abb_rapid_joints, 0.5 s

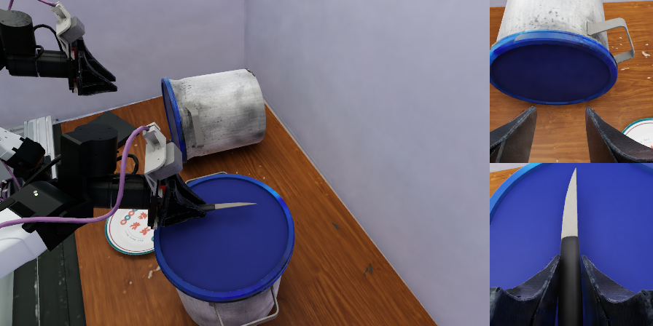R joints 36 79 72 -19 47 18, 379 -176 292, 93 -24 -28, -25 -97 2, 17. L joints -27 53 65 -30 -22 -5, 296 231 321, 96 -5 -29, -6 -100 -1, 39. Camera 319 -508 786, 26 60 -75, 92 -40 0
T_ROB_R: MoveAbsJ [36.1,78.7,72.3,-18.8,46.9,18.3], vmax, fine, tool0;
T_ROB_R: g_MoveTo 16.6;
T_ROB_L: MoveAbsJ [-26.6,53.3,64.7,-29.6,-22.0,-5.3], vmax, fine, tool0;
T_ROB_L: g_MoveTo 39.2;

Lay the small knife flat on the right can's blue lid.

T_ROB_R: MoveAbsJ [33.7,79.2,74.7,-18.6,47.2,17.1], vmax, fine, tool0;
T_ROB_R: g_MoveTo 0.0;
T_ROB_L: g_MoveTo 40.1;
